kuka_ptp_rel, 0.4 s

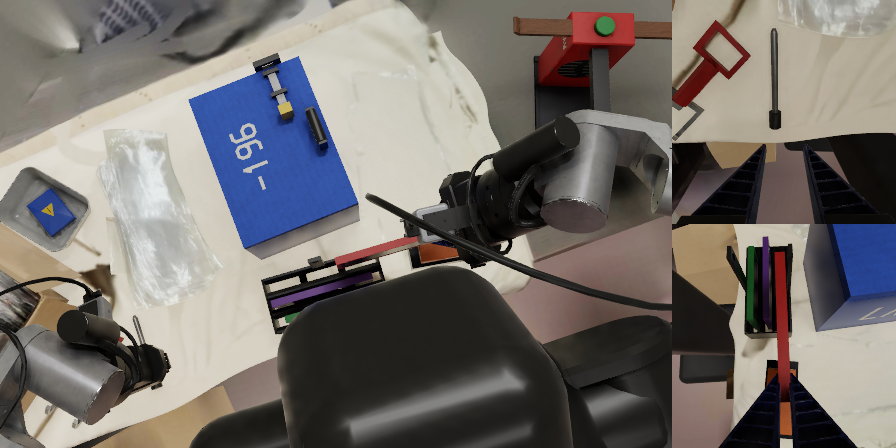R joints -22 -84 35 -137 -85 54 -127, 226 -158 151, 1 53 -85, 100 -3 0, 11. L joints 7 66 -17 -134 55 86 40, 157 293 57, -5 -5 -100, 9 -99 5, 39. Camera 125 9 1110, 16 -5 -99, -30 -95 0

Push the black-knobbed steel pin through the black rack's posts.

R: GRIP(0.0)
L: PTP_REL {A1 0.59, A2 0.09, A3 -1.49, A4 -0.14, A5 -2.62, A6 -0.06, A7 0.48}
L: GRIP(38.5)
